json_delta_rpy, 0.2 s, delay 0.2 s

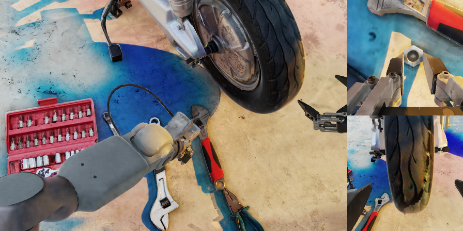R 449 -359 362, 84 34 -42, 38 -93 0, 101. L 490 -104 12, 23 -34 -91, -83 -56 0, 22. Camera 103 12 1191, 38 -8 -92, -20 -98 0

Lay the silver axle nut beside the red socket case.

{"right": {"grip": 1.00}, "left": {"position": {"x": 0.9, "y": -0.7, "z": 1.9}, "rotation": {"roll": -0.1, "pitch": -0.1, "yaw": 0.1}, "grip": 0.00}}
